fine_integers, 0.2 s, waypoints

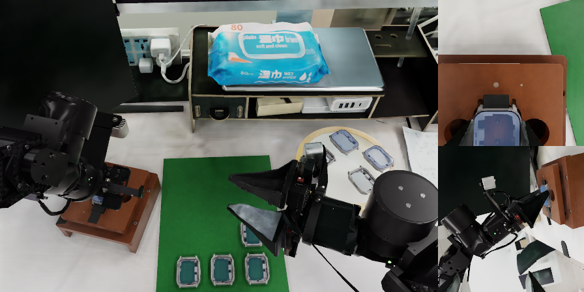R 302 -15 186, 43 90 -11, -23 -1 -97, 48. L 387 186 78, 39 -12 -91, -31 -95 -1, 36. Camera 72 19 604, 59 -3 -80, -5 -100 0
30199,-1475,18641,-15951,5397,-1755,4846,38691,18641,7786,29812,-4716,6422,3635

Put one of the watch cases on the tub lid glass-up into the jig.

30210,-1462,18642,-15951,5392,-1757,4807,38880,18652,7607,29814,-4637,6441,2556
